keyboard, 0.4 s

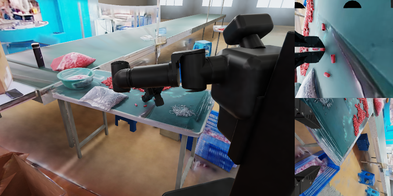R 522 530 1060, -33 61 72, 91 1 41, 108. L -6 614 1115, -26 73 63, -93 0 -38, 10. Camera 635, 0 47 88, 100 -1 0

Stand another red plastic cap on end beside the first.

L> a4 r37 w2 k7 q11 l4 x10
